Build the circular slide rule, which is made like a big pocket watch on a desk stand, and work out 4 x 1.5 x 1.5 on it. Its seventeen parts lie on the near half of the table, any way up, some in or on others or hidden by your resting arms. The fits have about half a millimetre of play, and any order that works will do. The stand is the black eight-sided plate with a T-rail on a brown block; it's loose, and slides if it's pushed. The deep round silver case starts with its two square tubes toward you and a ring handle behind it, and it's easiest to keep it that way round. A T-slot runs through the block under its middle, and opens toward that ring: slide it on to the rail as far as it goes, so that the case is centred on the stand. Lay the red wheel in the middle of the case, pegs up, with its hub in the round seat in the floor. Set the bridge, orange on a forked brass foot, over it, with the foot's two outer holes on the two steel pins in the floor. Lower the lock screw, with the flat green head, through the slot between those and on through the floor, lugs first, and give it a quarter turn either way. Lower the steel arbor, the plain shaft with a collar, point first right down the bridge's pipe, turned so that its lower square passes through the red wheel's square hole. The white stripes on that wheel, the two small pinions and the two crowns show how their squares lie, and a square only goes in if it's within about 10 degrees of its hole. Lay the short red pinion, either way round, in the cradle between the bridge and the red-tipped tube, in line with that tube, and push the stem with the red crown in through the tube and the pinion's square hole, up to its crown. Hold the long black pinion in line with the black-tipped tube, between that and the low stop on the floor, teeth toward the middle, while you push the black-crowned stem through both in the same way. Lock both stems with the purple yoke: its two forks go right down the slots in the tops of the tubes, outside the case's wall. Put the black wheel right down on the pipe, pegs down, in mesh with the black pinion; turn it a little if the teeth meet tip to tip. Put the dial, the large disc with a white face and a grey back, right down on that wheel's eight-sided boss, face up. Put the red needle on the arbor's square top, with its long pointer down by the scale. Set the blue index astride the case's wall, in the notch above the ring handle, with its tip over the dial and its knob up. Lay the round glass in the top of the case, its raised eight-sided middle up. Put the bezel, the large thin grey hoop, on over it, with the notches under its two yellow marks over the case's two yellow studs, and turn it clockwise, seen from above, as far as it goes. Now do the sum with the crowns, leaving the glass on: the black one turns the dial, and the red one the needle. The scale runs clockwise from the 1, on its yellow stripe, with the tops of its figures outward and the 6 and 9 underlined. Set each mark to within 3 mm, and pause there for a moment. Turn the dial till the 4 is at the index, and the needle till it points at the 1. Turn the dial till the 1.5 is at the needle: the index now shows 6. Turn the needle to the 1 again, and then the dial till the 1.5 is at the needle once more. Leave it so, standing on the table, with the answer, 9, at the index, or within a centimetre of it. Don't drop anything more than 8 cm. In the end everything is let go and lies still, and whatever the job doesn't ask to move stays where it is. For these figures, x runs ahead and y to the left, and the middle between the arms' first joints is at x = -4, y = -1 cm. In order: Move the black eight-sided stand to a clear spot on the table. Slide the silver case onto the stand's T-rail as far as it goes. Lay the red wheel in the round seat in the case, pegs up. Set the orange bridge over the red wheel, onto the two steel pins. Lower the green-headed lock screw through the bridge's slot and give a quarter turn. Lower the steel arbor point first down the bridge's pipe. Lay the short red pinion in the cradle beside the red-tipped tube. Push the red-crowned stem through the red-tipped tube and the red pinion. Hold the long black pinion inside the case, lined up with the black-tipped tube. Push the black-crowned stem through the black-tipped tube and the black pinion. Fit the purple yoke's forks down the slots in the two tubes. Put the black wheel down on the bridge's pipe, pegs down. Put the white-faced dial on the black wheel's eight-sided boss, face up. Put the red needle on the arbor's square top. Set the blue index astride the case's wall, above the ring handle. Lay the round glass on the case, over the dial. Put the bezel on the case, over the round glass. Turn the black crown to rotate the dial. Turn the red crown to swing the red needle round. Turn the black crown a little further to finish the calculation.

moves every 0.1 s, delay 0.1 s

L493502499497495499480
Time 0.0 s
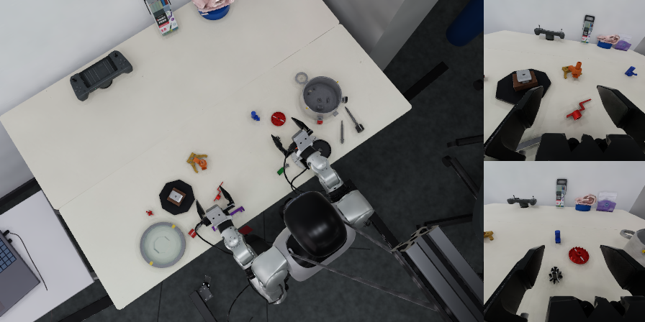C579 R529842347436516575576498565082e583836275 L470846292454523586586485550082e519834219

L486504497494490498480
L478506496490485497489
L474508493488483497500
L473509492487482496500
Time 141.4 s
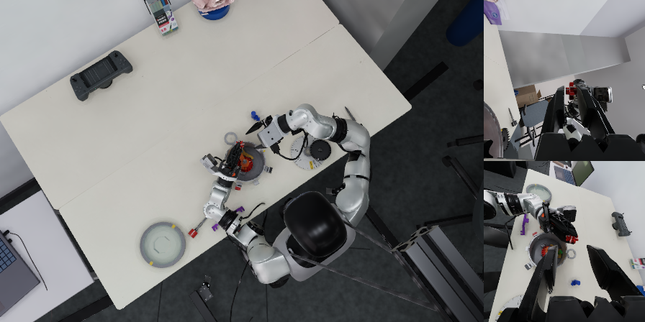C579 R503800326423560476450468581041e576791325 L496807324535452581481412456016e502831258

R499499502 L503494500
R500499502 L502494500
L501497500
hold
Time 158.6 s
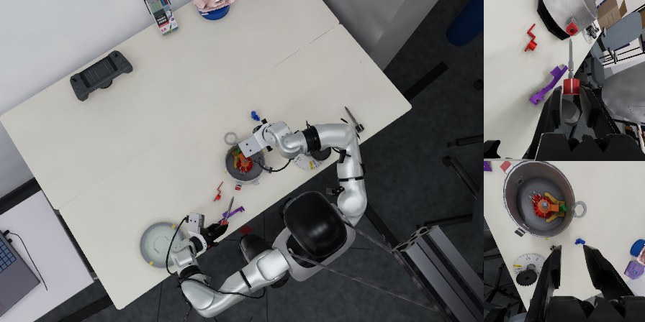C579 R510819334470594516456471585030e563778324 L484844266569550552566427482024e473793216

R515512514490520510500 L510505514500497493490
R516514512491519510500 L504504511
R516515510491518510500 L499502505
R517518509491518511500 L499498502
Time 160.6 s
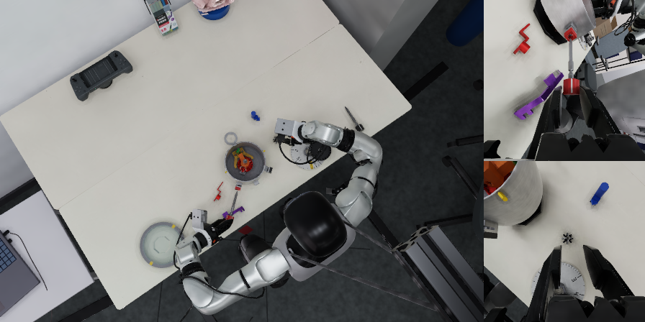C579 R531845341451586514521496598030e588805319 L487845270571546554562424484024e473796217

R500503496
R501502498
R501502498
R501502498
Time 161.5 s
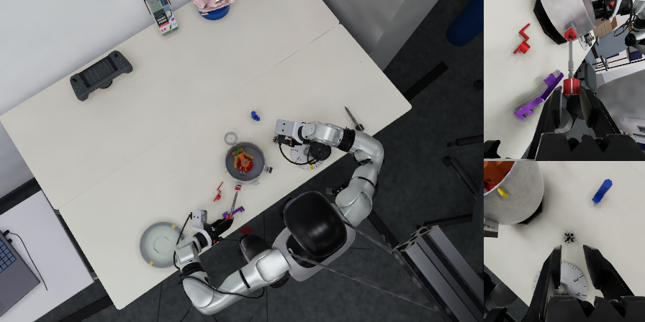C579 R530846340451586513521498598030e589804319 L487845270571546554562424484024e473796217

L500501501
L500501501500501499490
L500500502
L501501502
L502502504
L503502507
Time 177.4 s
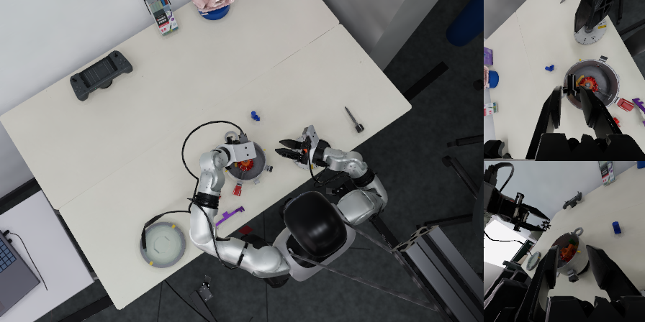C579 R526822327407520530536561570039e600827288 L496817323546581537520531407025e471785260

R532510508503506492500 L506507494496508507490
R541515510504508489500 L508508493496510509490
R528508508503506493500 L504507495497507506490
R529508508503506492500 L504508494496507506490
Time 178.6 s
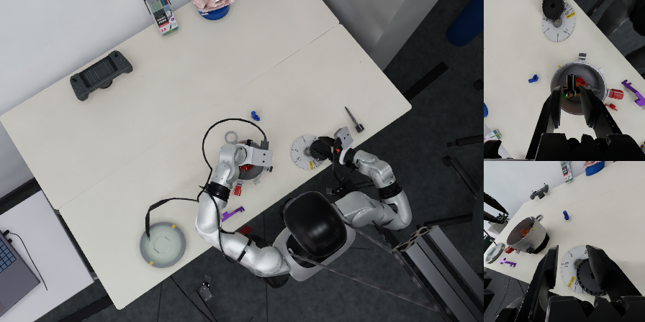C579 R557834333423541549564540566039e612817273 L503822318534593515484521403025e475783267

R537512510503507490500 L504507494497507507490e505491505
R546515511503509487500 L507508493496509508490e507489507
R534510509503507491500 L504507494496506505490
R534510508503507491500 L503517496497503502490
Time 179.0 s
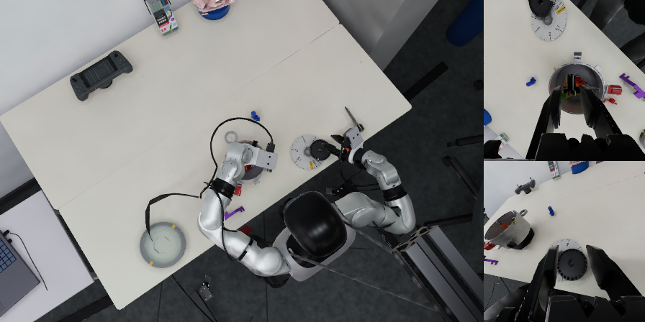C579 R567838336432547555572531562039e613815270 L505824316527596509474516405025e477781268

R539512508503508490500 L500523498498501501490
R547515510503509487500 L500529498499501502490
R535510507503507490500 L499521499
R536510507503507490500 L499521499
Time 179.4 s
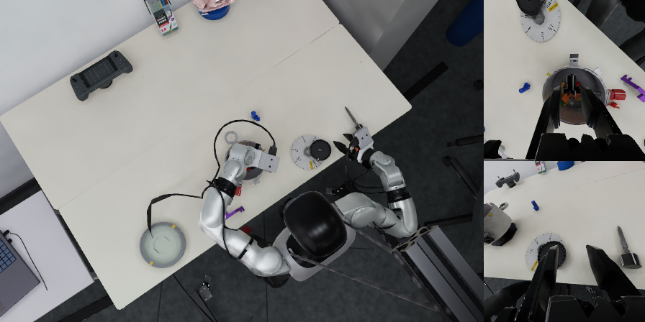C579 R578842338441552562579522558039e613813268 L506831316526596507472515405025e477784269

R539511507503507490500 L499524500
R544514508502508488500 L498527499
R536511506502507490500 L498521500
R531509504501506491500 L497516500
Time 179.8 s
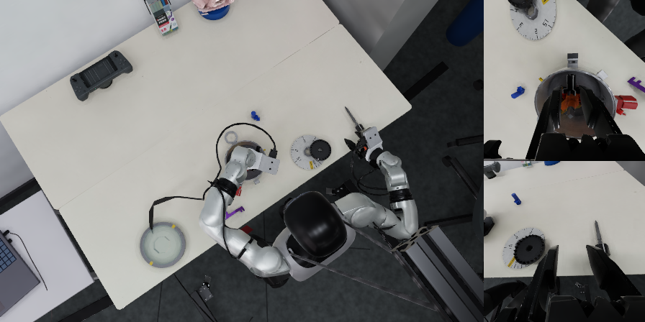C579 R588845341450555567584512553039e613813267 L506838316526596507472515405025e477787270

R528507502501505493500 L498512500
R527507501501504493500 L498510499
R524506501501504494500 L498509499
R521505500500504494500 L498508499
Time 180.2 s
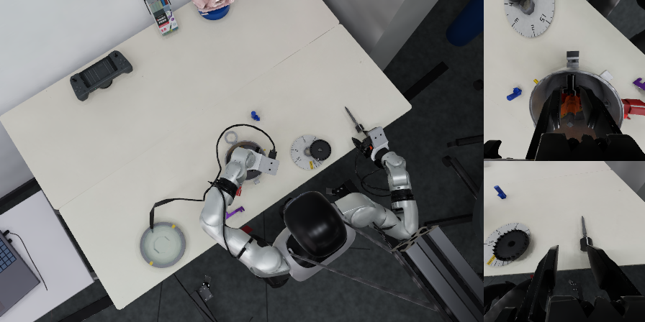C579 R594848342455556570586506550039e613813267 L506841316526596508472515405025e478789270

R519505500500504495500 L499507499
R518504500500503495500 L499507499
R518503500500503495500 L498507499
R517502500500503495500 L498507499
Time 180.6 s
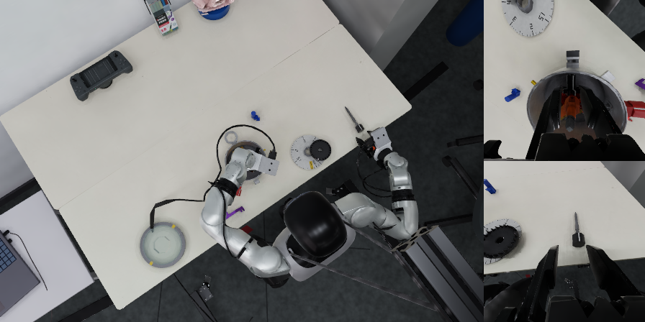C579 R597849343459557571588503548039e613813266 L506842316526596508472515405025e478789270

R515501501500503496500 L498506499
R513501500500502497500 L499505499
R511500500500502497500 L499504499
R509499499 L499503498
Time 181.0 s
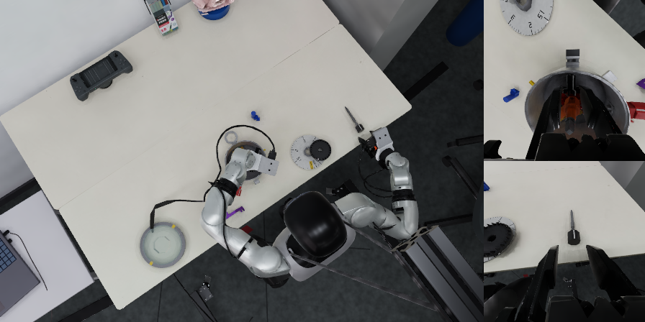C579 R599850343461557572588502547039e613813267 L506843316526596508472515405025e478790270

R508499499 L498504498
R508499499 L498504498
R508499499 L498502499
R507499499
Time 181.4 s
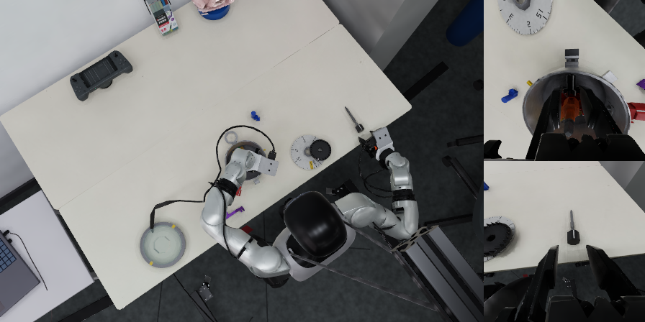C579 R599850343461558572588501547039e613813267 L506843316526596507472515405025e478790270

R506499500
R504499500
R502500500
hold
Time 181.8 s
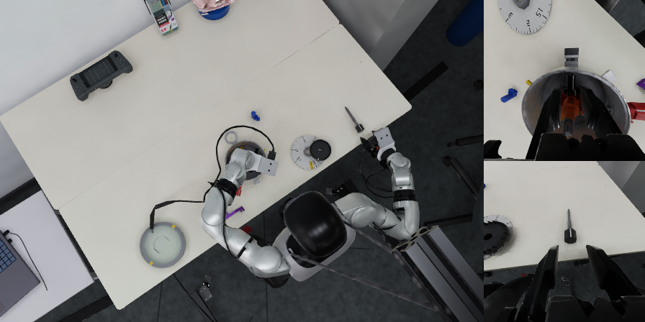C579 R600850343463558572589500546039e613813267 L506843316526596507472515405025e478790270

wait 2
R497505506
R494509511499499500500
R492512512498499499500
R495510507
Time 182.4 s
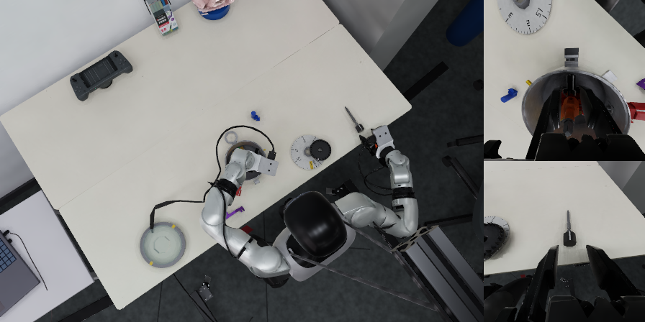C579 R599851346463559572589500546039e613814269 L506843316526596507472515405025e478790270

R496509505
R495508506
R494507507
R495506506
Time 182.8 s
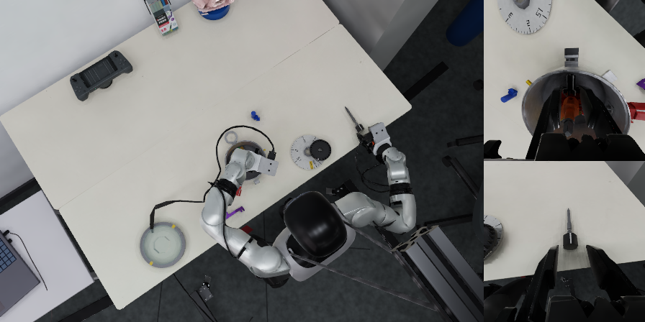C579 R598854348463560571589500546039e613815272 L506843316526596507472515405025e478790270

R495506506
R495506506
R495505506
R496502504500500500475
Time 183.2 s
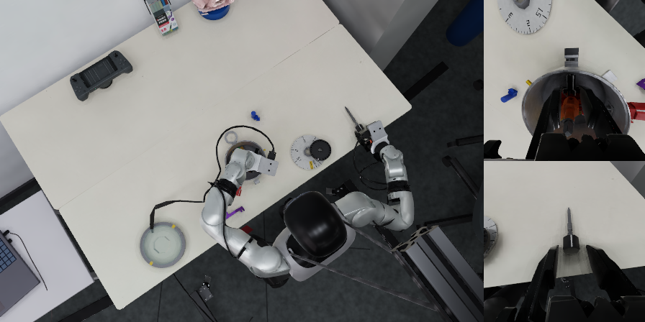C579 R597856349463560571589500546039e612816274 L506843316526596507472515405025e478790270

R497501503500500500475
R497500501500499501485
R496500501500499501490
R496500501500499501491
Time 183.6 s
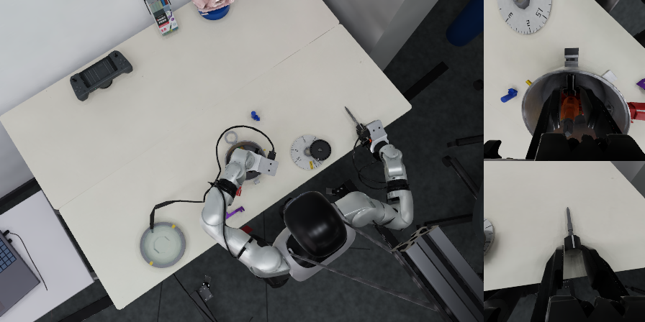C579 R597856350464560571589500545024e612817274 L506843316526596507472515405025e478790270

R496500501500499501491
R497500501
hold
hold
hold
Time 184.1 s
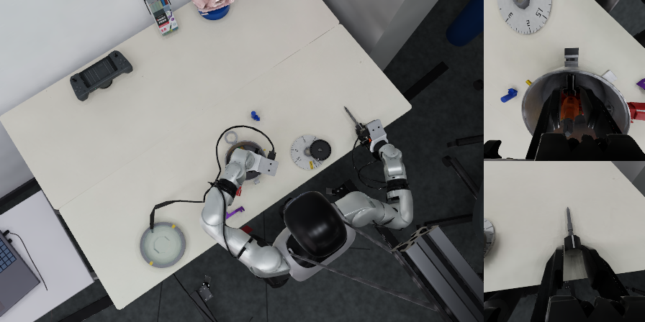C579 R597856350463560571589500546024e612817275 L506843316526596507472515405025e478790270

hold
R499492499 L500502500
R499485499 L501504500499500500490
R492477493497497503490 L501506500
R485474487495495506490 L501507500498500499490
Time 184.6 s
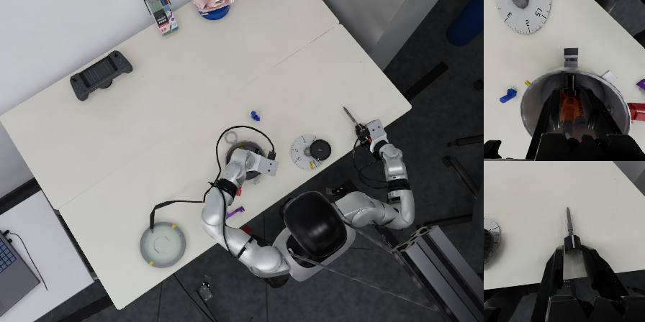C579 R596853349462561569588502547024e613815274 L506844316526596506472514405025e478790270

R477476479491492510490 L501504500
R471480475488490512490 L502502501
R479486482491493509490
R478489481491493510490
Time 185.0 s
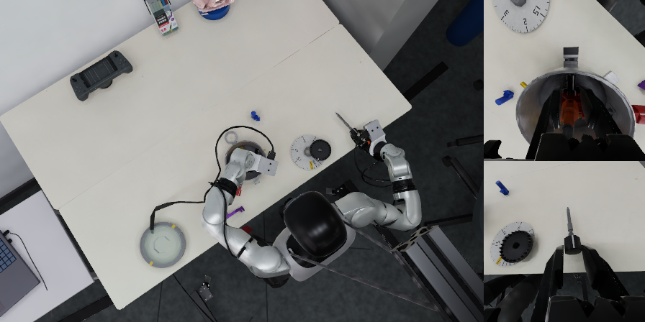C579 R588846342448564557582518555024e615810274 L506845316526596505473513405025e478791271

R476489477489492511490
R481491482491493508490
R479491480491492509490
R476492477489491511490
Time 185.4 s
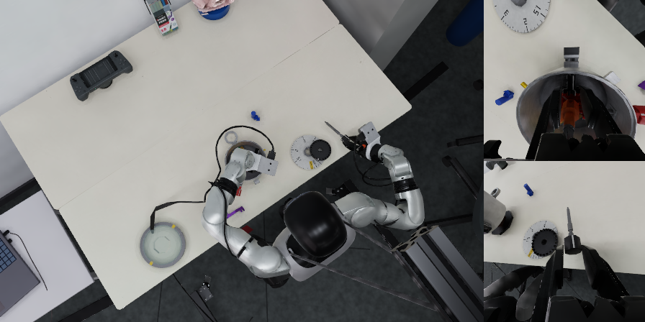C579 R580844336436563545574533559024e616808274 L506845316526596505473513405025e478791271

R481493481491493508490
R480494480490493509490
R476494476489492511490e498505502
R481495481491493508490e498505502
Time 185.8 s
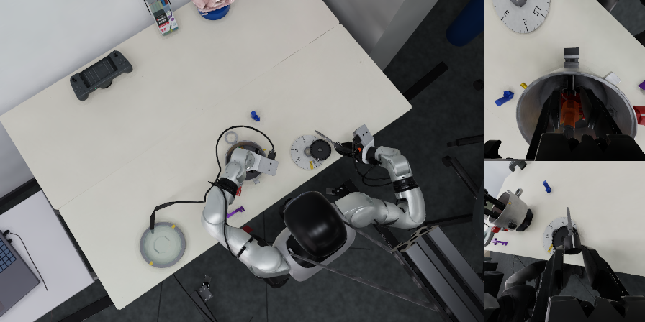C579 R573841328426560530563548561024e616808275 L506845316526596505472513405025e478791271

R479496479490492509490
R476496475488491511490
R480497480490493509490
R478497478489492509490
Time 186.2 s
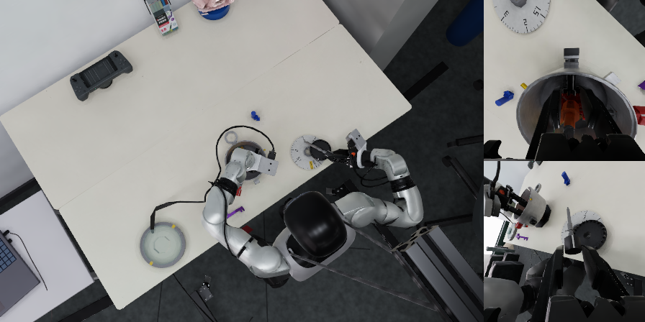C579 R565840321417554516551562560024e616810276 L506845316526596505472513405025e478791271

R474498475488491511490
R468498470485488514490
R470499469485489514490
R479500477489492510490
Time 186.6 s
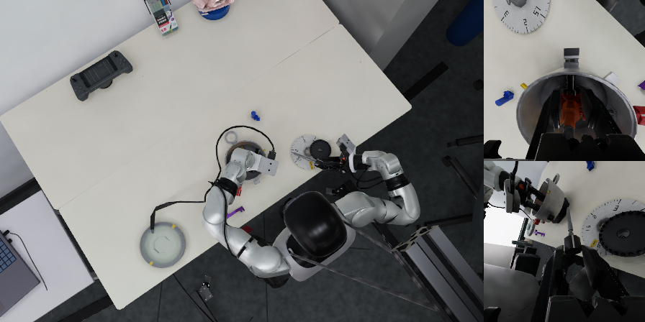C579 R556840313410543498535576555024e614812278 L506845316526596505472513405025e478791271

R483502482491494508490
R484503484491494507490
R484504485492495507490
R487504487493496505490
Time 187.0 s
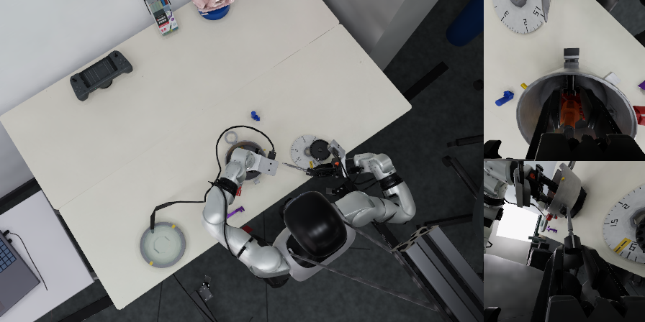C579 R550840308407534488524583550024e613815279 L506845316526596505472513405025e478791271

R491503490495497504490
R493503494497498503490
R493505497498499502490
R493505499
